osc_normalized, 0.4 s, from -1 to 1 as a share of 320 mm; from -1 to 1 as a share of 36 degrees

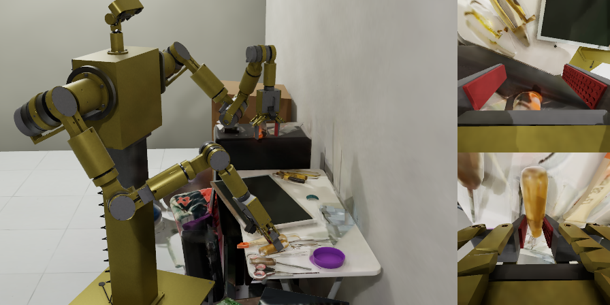R 619 -181 24, 42 30 -86, -72 68 -12, 23. L 413 425 156, -2 -1 -100, -70 -71 2, 83. Camera 983 -1618 864, -32 88 -34, 94 34 0

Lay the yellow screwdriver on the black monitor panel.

[-0.004, -0.002, 0.048, 0.000, 0.000, 0.000, 1.00, 0.000, 0.000, 0.000, 0.000, 0.000, 0.000, -1.00]
